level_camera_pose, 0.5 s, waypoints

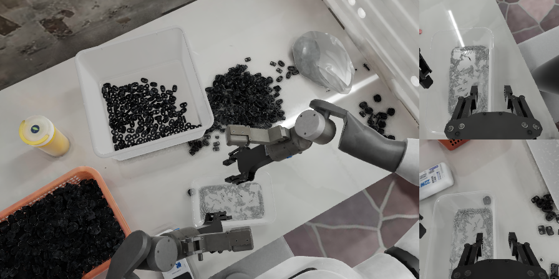R 49 930 193, -68 70 -20, -9 19 98, 40. L 44 912 51, 57 79 22, 11 19 -98, 40. Camera 1016, 0 96 28, 100 0 0
R512732298432570480491519598040 L511728263557579522511519402040

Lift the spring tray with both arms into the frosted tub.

R512732298432571480491519598040 L514731263557579522511519402040
